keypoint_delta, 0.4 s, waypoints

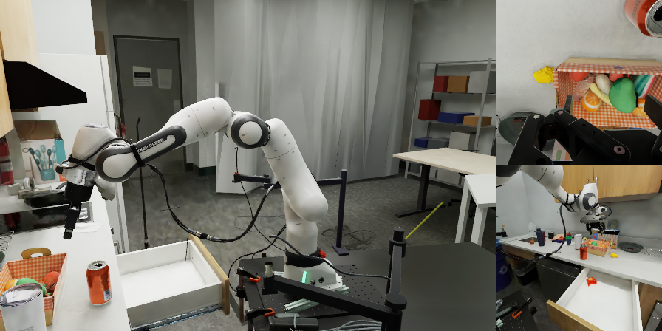R -554 454 976, -30 95 -7, 36 4 -93, 88. Camera 856, 0 24 97, 100 0 0

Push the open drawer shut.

R641546613517509503527503497
